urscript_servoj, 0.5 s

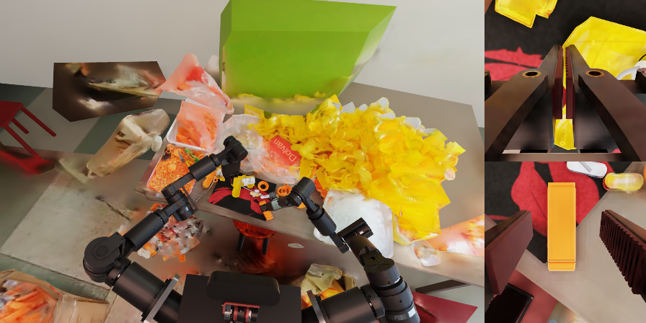R joints -56 82 77 -115 26 112 27, 440 -97 82, 33 18 -93, 47 -88 -1, 56. L joints 8 98 -61 -29 -40 96 -71, 575 111 41, 0 0 -100, 40 -92 0, 2. Camera -108 8 1295, 55 4 -84, 10 -99 2
servoj([-0.9729, 1.4360, 1.3373, -2.0124, 0.4525, 1.9561, 0.4713]) # right
rq_move(87) # right
servoj([0.1384, 1.7103, -1.0717, -0.5060, -0.7047, 1.6713, -1.2442]) # left
rq_move(250) # left

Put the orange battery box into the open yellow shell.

servoj([-0.9492, 1.4237, 1.3177, -1.9976, 0.4711, 1.9568, 0.4945]) # right
rq_move(85) # right
servoj([0.0945, 1.7538, -1.0642, -0.3581, -0.7084, 1.5977, -1.2047]) # left
rq_move(255) # left
